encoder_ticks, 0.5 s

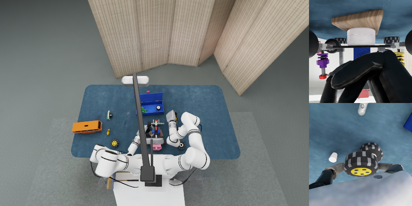R joints 75 -104 -4 -101 -1 97 -78, 392 -178 82, 13 -31 -94, 95 30 3, 67, tips -4 81 139, -14 138 154, -14 79 81, -30 80 71, -46 83 61. L joints -22 -116 -1 -87 72 66 8, 282 2 79, 1 -95 -30, 100 1 0, 30, tips 0 91 123, 20 121 148, 18 80 81, 34 81 71, 54 79 71. Camera -100 -13 1288, 48 0 -88, -2 -100 -1
2905,865,2008,899,2036,3149,1159,67,-4,81,139,-14,138,154,-14,79,81,-30,80,71,-46,83,61,1801,730,2033,1064,2868,2803,2139,30,0,91,123,20,121,148,18,80,81,34,81,71,54,79,71

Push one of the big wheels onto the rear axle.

2800,961,2004,799,1900,3096,1339,22,-4,80,139,-14,138,154,-14,79,81,-30,80,71,-46,83,61,1801,732,2030,1061,2862,2802,2145,0,0,91,123,20,120,148,18,80,81,33,81,71,54,79,71
